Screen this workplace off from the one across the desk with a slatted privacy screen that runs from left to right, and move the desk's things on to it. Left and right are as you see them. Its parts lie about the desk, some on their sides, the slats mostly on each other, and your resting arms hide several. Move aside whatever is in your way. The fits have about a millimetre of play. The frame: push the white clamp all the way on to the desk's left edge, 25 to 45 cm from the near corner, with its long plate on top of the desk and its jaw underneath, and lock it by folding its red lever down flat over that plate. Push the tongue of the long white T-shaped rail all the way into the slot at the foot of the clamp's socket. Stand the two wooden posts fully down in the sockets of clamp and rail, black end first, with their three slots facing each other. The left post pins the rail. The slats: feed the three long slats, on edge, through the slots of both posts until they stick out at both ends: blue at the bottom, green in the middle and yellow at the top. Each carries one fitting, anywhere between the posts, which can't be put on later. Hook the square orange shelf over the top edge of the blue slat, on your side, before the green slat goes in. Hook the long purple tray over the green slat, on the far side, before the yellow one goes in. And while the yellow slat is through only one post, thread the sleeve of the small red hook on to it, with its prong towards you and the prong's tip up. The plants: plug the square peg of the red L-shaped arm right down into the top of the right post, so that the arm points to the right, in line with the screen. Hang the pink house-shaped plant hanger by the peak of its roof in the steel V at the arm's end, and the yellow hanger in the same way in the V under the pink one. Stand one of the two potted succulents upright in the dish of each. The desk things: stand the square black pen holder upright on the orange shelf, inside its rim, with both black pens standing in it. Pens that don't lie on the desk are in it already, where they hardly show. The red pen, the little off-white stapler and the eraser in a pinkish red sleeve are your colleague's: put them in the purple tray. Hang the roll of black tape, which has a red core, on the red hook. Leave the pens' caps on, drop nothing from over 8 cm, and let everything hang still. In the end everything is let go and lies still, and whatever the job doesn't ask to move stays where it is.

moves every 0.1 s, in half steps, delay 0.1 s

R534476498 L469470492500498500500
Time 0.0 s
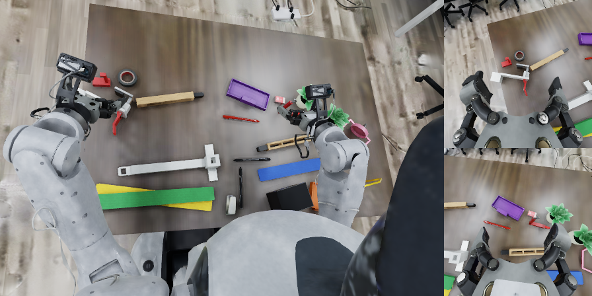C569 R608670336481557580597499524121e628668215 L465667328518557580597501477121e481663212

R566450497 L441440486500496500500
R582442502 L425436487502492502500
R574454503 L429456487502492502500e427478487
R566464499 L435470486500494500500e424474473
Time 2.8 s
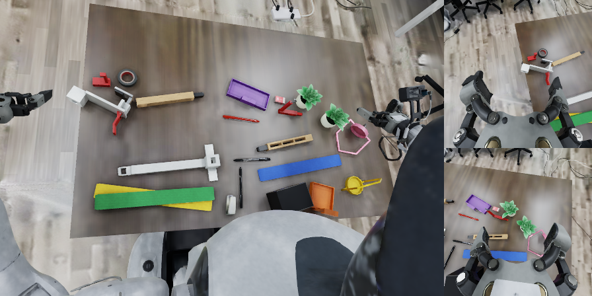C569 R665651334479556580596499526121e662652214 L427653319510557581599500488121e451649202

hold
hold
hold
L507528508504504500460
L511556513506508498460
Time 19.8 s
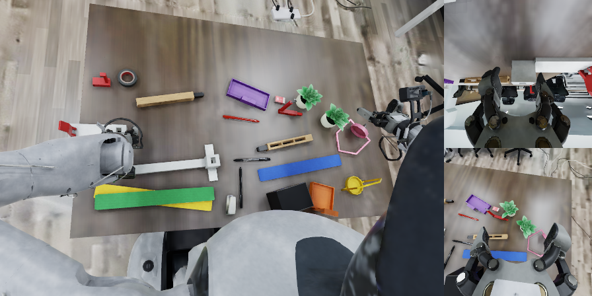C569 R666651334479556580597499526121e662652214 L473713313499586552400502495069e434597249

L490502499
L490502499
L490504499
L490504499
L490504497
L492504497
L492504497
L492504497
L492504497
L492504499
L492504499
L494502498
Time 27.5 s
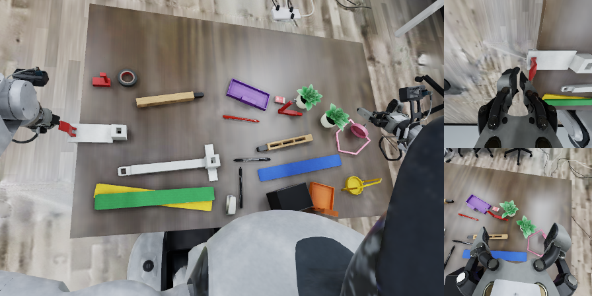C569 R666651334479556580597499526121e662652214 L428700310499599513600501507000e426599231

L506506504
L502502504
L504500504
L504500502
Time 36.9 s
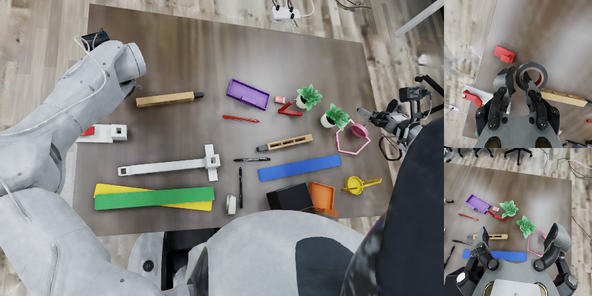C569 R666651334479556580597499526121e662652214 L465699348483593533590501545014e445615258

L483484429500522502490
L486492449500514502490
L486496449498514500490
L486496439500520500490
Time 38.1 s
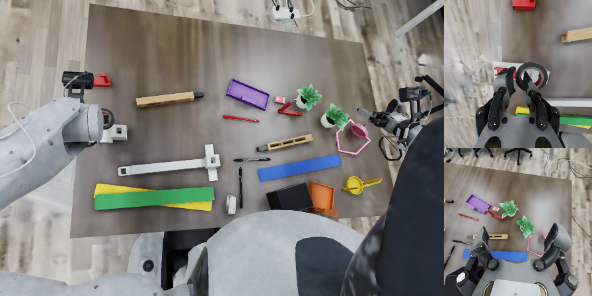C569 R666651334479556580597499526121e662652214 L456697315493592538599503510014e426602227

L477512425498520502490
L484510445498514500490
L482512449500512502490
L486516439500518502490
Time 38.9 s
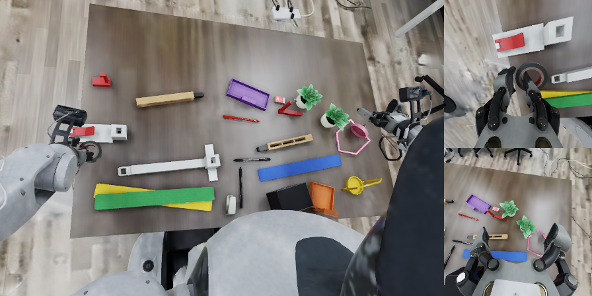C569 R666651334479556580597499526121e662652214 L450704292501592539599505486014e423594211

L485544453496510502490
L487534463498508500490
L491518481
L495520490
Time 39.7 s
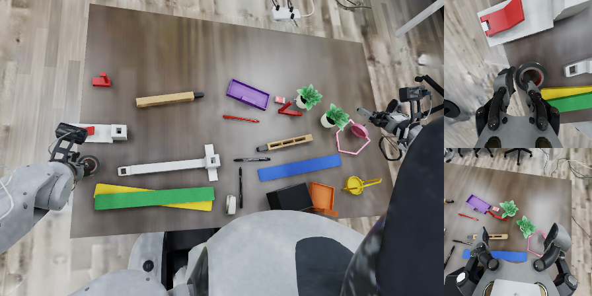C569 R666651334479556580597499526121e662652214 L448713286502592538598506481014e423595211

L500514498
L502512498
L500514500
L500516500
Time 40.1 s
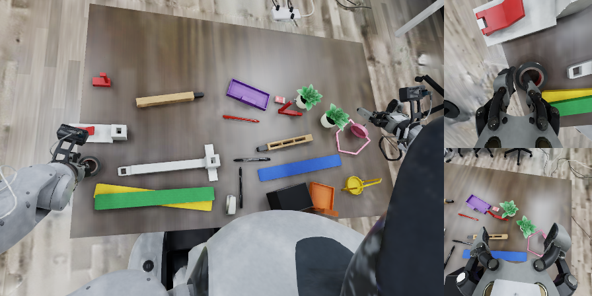C569 R666651334479556580597499526121e662652214 L448716286502592538598506481014e423596213

L500512498
L502506498
hold
hold
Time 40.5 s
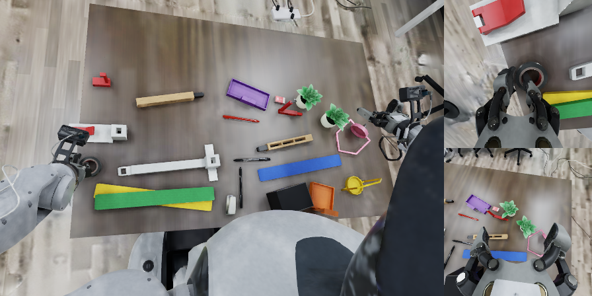C569 R666651334479556580597499526121e662652214 L448717286502592538598506481014e423597213

L500502500500500500522
L500502500500500500522
L500500500500500500518
hold
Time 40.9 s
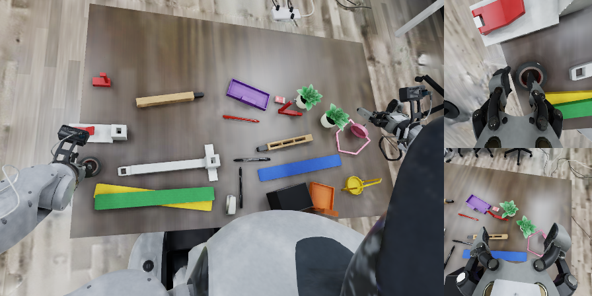C569 R666651334479556580597499526121e662652214 L448717286502592538598506481035e423597213

hold
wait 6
L499480490
L499458480
L523450484498512502500
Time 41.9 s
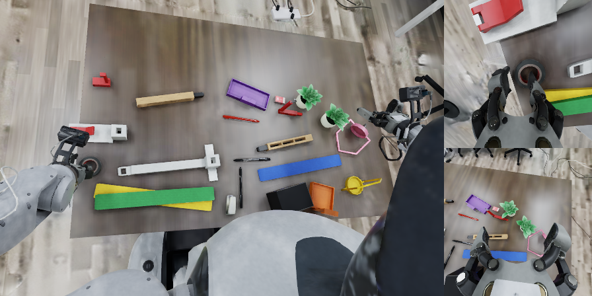C569 R666651334479556580597499526121e662652214 L449712283502593537598506480035e423595211

L550456493498524502500
L570472503498530500500
L571490507498530500500
L559496510498524500500
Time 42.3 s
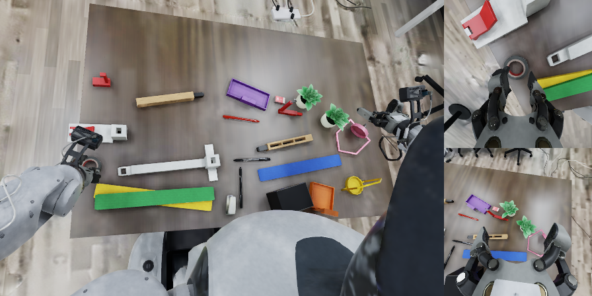C569 R666651334479556580597499526121e662652214 L459708282507594534593506463035e423594210

L559498510498524500523
L567498511498530500523
L561496510498526500515
L559496510498524500500
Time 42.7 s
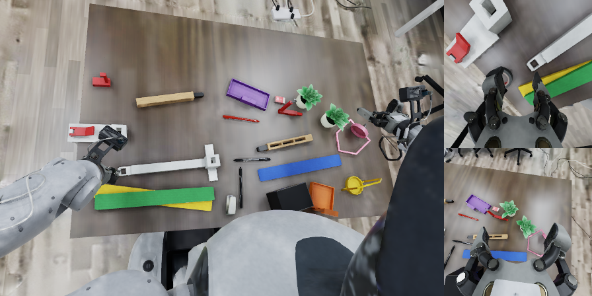C569 R666651334479556580597499526121e662652214 L471708283512595530584506447057e424598215

L569498511498530500500
L559498510500524500500
L559496510498524500500
L567498509496530500500
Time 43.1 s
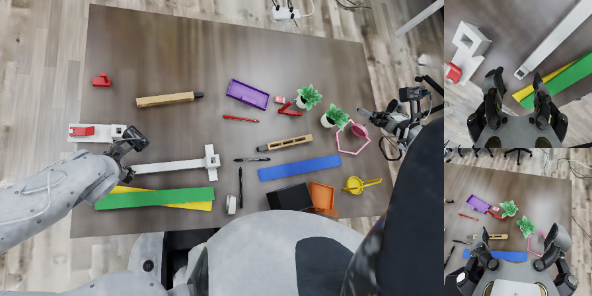C569 R666651334479556580597499526121e662652214 L485708284517595524571505430057e425603222

L559496512500524500500
L555498512500522500500e512534527
L565498510496530500500e516542535
L557500508498524500500
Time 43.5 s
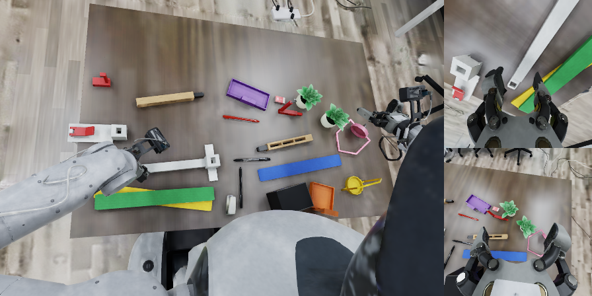C569 R666651334479556580597499526121e662652214 L497708285521596519556504417057e428609229

L557500510498522500500
L565500508496528502500
L557498510498524500500
L555498508498524500500
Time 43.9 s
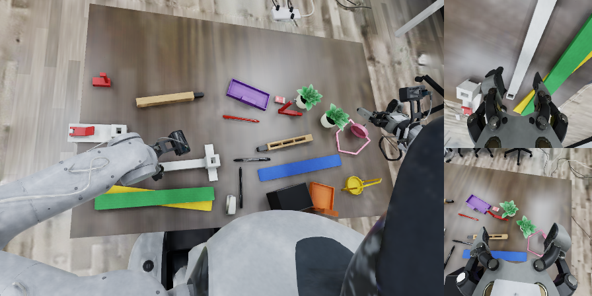C569 R666651334479556580597499526121e662652214 L507708286523596514543503410057e432615237

L555500508498526502500
L557498510500524500500
L530500506500512500500
L522500504498510502500
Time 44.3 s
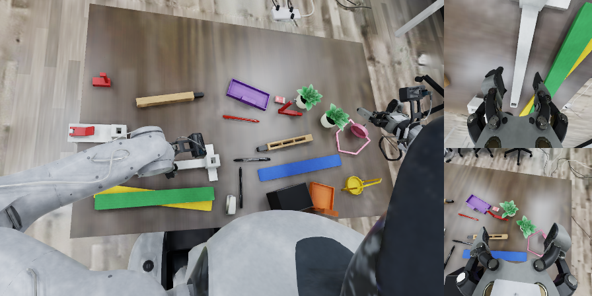C569 R666651334479556580597499526121e662652214 L516708287524597509529502404057e436618244

L524500504498512502500
L530498506500512500500
L522500504500510500500
L516500503498508500500e513514507
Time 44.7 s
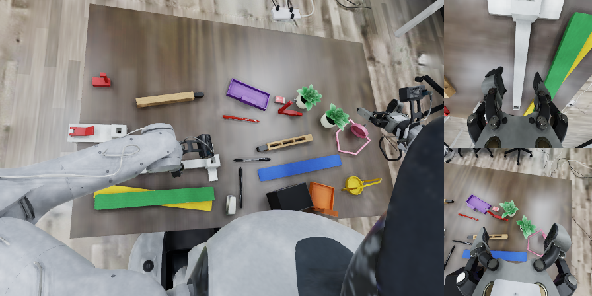C569 R666651334479556580597499526121e662652214 L521708288524597506521501402057e440621248

L512500503498506500500e510514505
L514500503500506500500
L514500503500506500500
L516500503500506500500
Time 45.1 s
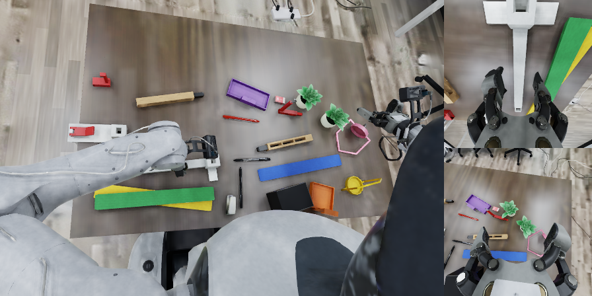C569 R666651334479556580597499526121e662652214 L524708288524597504517500401057e441622249

L508500503
hold
hold
hold
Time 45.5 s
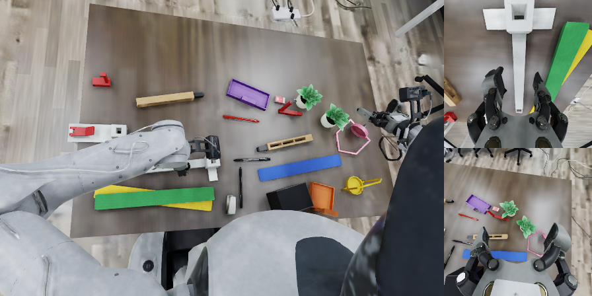C569 R666651334479556580597499526121e662652214 L525708288524597504516500401057e443623250

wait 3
L504516500
L508530499
L510536495
L508534495
L508530497
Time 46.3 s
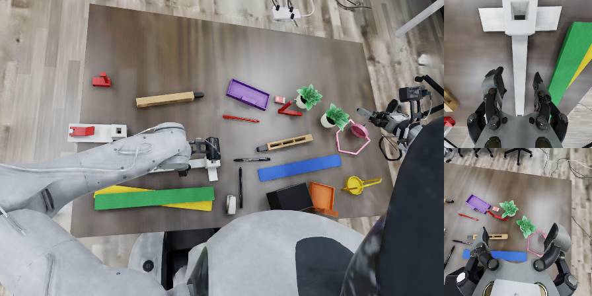C569 R666651334479556580597499526121e662652214 L526714288524597504515501401057e445626251

L506528500
L506518500
L502512498
L502506498500500500460
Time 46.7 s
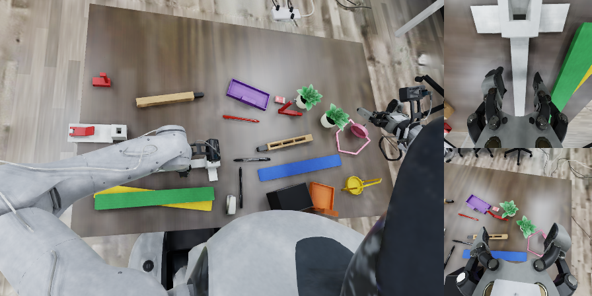C569 R666651334479556580597499526121e662652214 L527718288524597504515501401052e446627251

L500504498500500500460
L502500498500500500460
L500500498500500500471
L500500498500500500471
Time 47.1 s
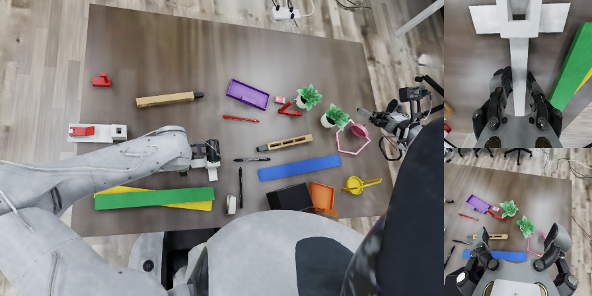C569 R666651334479556580597499526121e662652214 L527718288524597504515501401030e446627251

L500500498500500500471
L500486498
L500472498
L502450504
L503436508
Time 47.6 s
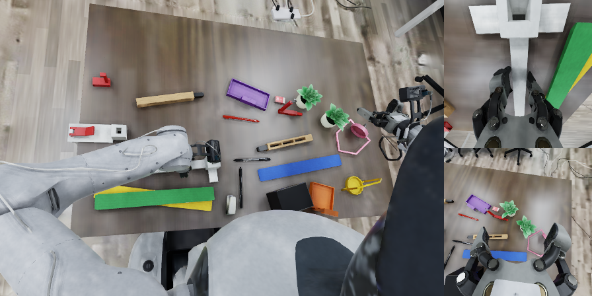C569 R666651334479556580597499526121e662652214 L527713287523597503515500401030e445626251

L503456508e492494495
L502484506e498504494
hold
hold
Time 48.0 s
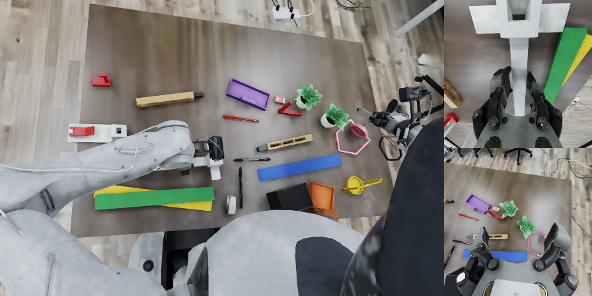C569 R666651334479556580597499526121e662652214 L527708288523597504515500401030e445625252

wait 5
L508486528500502500490
L516472553500504500490
L521466567502506500490
L521482569502506500490
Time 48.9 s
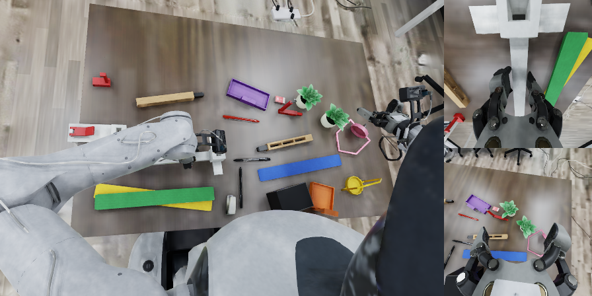C569 R666651334479556580597499526121e662652214 L530704295524597503512500401030e448624255

L523496573500506500490
L523502573500506498490
L522518563502506498490e546518527
L515534549e541522517
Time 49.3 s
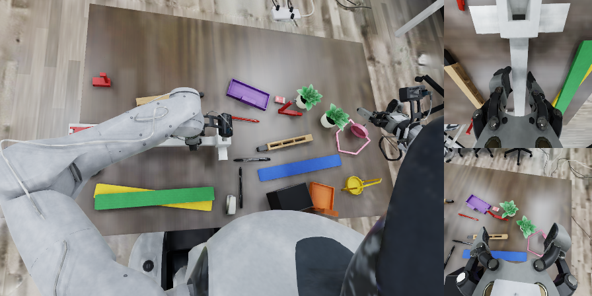C569 R666651334479556580597499526121e662652214 L534705309524597503507501400030e455625262

L514538533498502500490
L510530525
L507520518
L501518508
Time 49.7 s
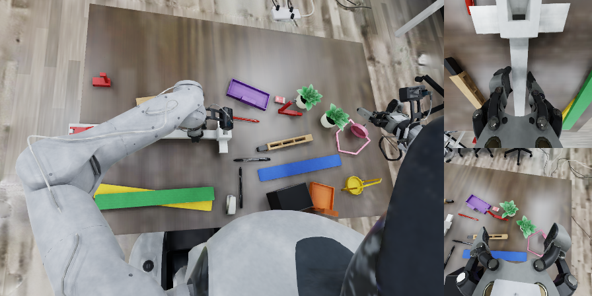C569 R666651334479556580597499526121e662652214 L536711315525597502506500400030e461628264

L498520500
L496520496
L498518496
L498516498
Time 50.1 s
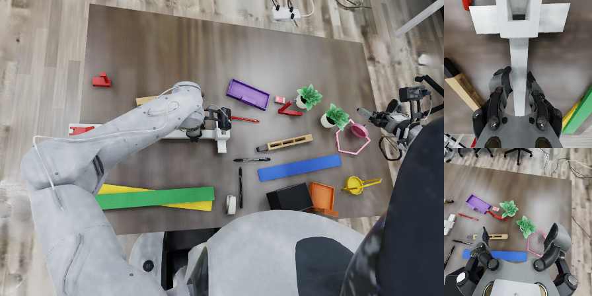C569 R666651334479556580597499526121e662652214 L535715315525597502506500400030e462629264

L498516498
L498514498
L498512498
L500506498
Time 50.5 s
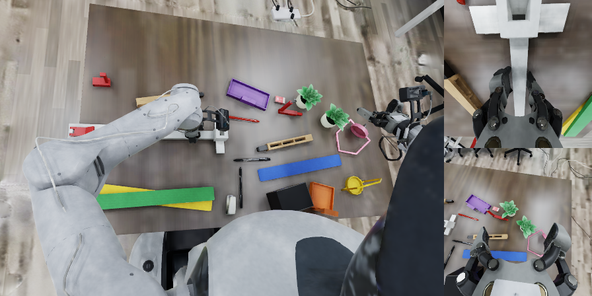C569 R666651334479556580597499526121e662652214 L534717315525597502507500400030e462630264

hold
hold
hold
hold
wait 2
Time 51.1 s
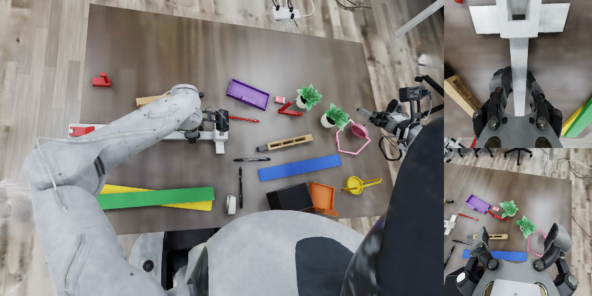C569 R666651334479556580597499526121e662652214 L534717315524597502506500400030e462630264

hold
L492504501500502500507
L484506501
L480506501
L480504499
L478502498
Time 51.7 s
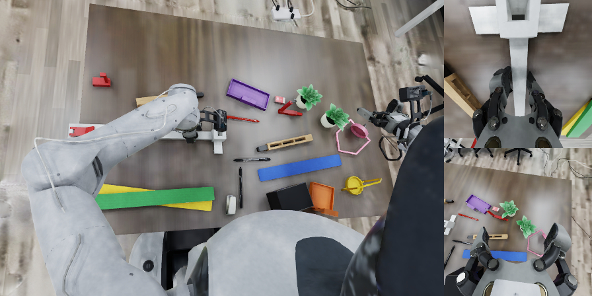C569 R666651334479556580597499526121e662652214 L532718315525597501505500400030e461629263

L478502498
L474502498
L472504498
L478504500
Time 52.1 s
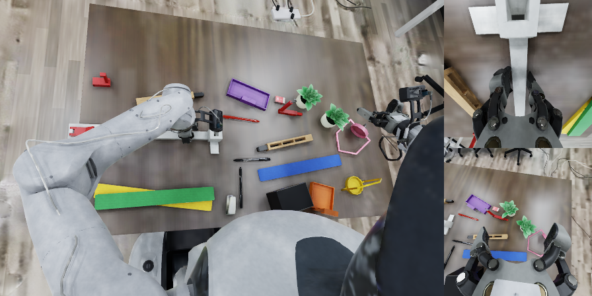C569 R666651334479556580597499526121e662652214 L528718315525597501505500400030e459629262

L480502499
L478502498
L478502498
L484502499
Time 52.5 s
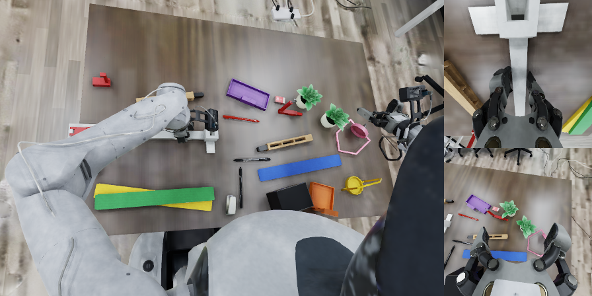C569 R666651334479556580597499526121e662652214 L525718315525597501505500400030e457628261

L486502499
L484502499
L482502497
L486502499e490488501
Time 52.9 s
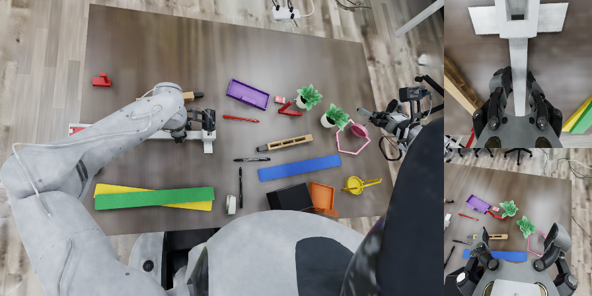C569 R666651334479556580597499526121e662652214 L523718314525597501505500400030e456627261

L492502499e494488502
L494502498
L494502498
L494502500
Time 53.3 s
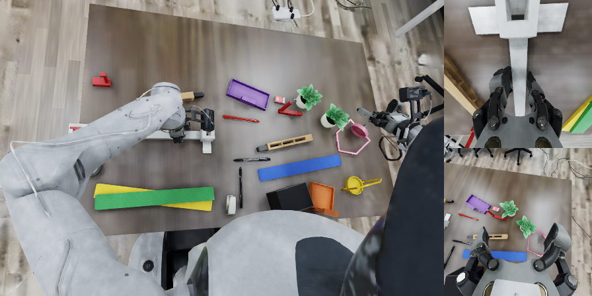C569 R666651334479556580597499526121e662652214 L522718314525597501505500400030e455626261

L494502500
L496502500
L496502500
L496502500
L494502500
L494502500
L496502500
L496502500
L496502500502498502522
L496502500502498502522
L496502496500500500515
L496502496
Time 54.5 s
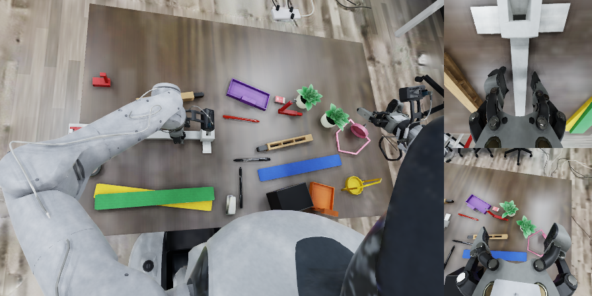C569 R666651334479556580597499526121e662652214 L522718315525597502506501400050e455626261

L496502498
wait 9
L494476498
L486450499
L478448530502496500500
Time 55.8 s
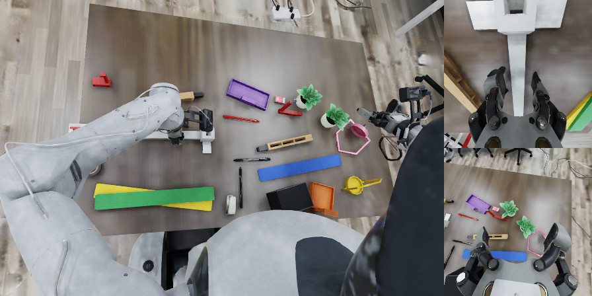C569 R666651334479556580597499526121e662652214 L520714313524597501506500400050e454625261

L472462554502492500500
L464470565500488500500
L481478541502492500500
L481488545502492500500
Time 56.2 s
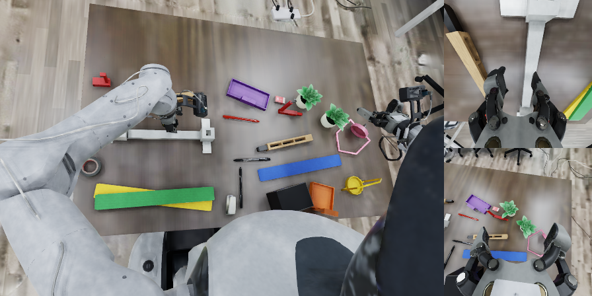C569 R666651334479556580597499526121e662652214 L513708324524597503512500401050e454621263

L476496556500490500500
L469494568502488500500
L481494549502492500500
L483496541500492500500
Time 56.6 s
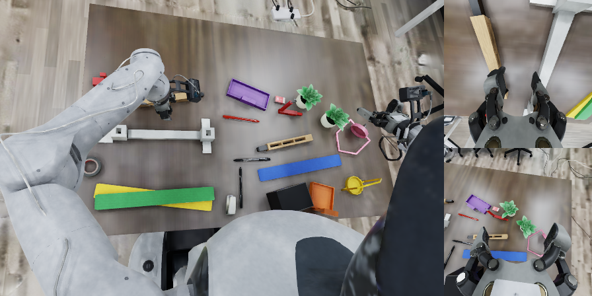C569 R666651334479556580597499526121e662652214 L508708333523597505519501402050e456621265

L487496537500492498500
L487496537500492498500
L490496529e517484519
L494496524502496500500e513480517
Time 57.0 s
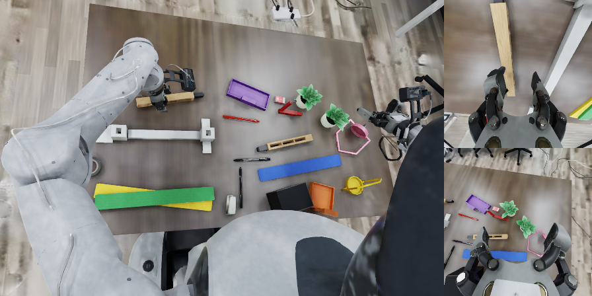C569 R666651334479556580597499526121e662652214 L505708340525597505523499403050e460620268

L493496521
L497498516
L497498514500498500500
L497498514
